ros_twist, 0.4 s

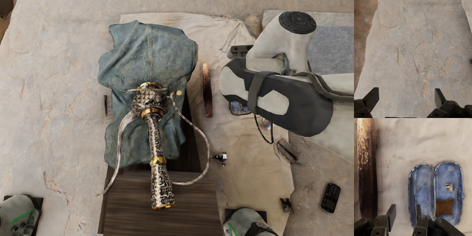R 547 -406 90, 1 0 -100, 10 -99 0, 35. L 345 528 381, 46 -1 -89, 0 -100 1, 88. Camera 297 -196 685, 20 3 -98, 5 -100 -2

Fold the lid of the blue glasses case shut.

right_twist: {linear: {x: 0.000, y: -0.001, z: -0.070}, angular: {x: 0.00, y: 0.00, z: -0.01}}
right_gripper: {position: 0.024}
left_twist: {linear: {x: 0.000, y: 0.000, z: 0.000}, angular: {x: 0.00, y: 0.00, z: 0.00}}
left_gripper: {position: 0.088}
